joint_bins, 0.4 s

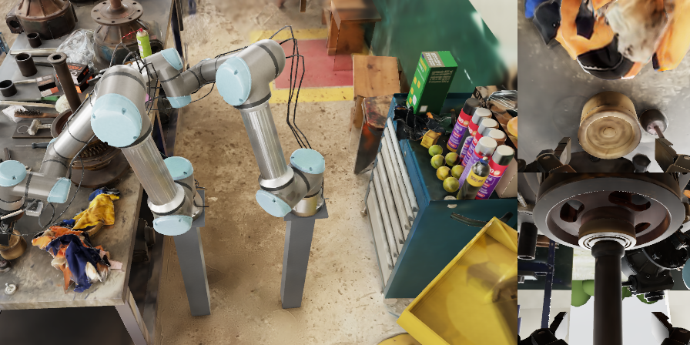R joints 134 -69 103 -189 -37 -21, 234 492 367, -17 95 -26, -99 -17 0, 88. L joints 178 -79 127 -159 -89 -1, -120 761 92, 0 38 -93, -100 0 0, 88. Camera -1021 39 1317, 67 -6 -74, -9 -100 1

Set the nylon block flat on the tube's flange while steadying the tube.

131 132 124 126 125 130 249 128 131 131 122 128 128 255
